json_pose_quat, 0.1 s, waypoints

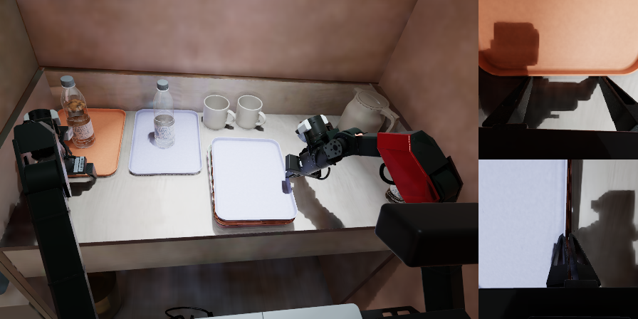R 437 -116 78, 37 26 -89, -1 -96 -29, 2. L 478 485 16, 36 2 -93, 4 -100 0, 89. Camera -123 189 719, 68 -18 -71, -11 -98 14
{"right": {"position": [0.437, -0.116, 0.078], "rotation": [0.141, -0.972, 0.034, -0.187], "gripper": 0.002}, "left": {"position": [0.478, 0.485, 0.016], "rotation": [0.005, -0.983, -0.018, -0.182], "gripper": 0.089}}

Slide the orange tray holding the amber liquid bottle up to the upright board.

{"right": {"position": [0.437, -0.116, 0.079], "rotation": [0.138, -0.971, 0.032, -0.191], "gripper": 0.000}, "left": {"position": [0.480, 0.483, 0.018], "rotation": [0.003, -0.982, -0.019, -0.187], "gripper": 0.090}}
